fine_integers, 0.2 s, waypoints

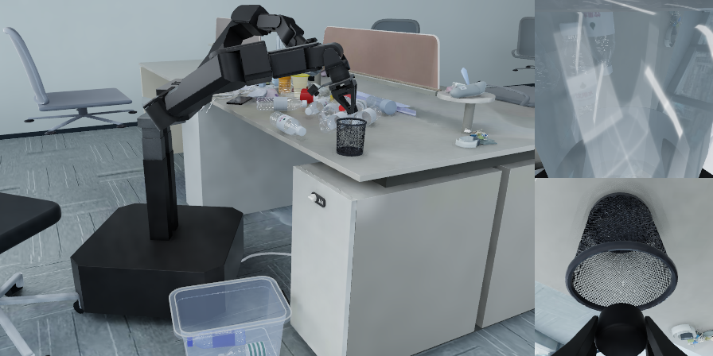R 621 -364 885, 37 -3 -93, 17 98 3, 32. L 522 10 962, 68 -36 -64, 54 -34 77, 54. Camera 528 -1825 1189, -10 93 -34, 99 11 0
62110,-36377,88500,2459,27491,22,3221,52168,979,96244,20248,11532,5864,5425

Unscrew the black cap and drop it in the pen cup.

62330,-36298,87117,2716,27758,-59,2134,52165,961,96227,20248,11522,5851,4357
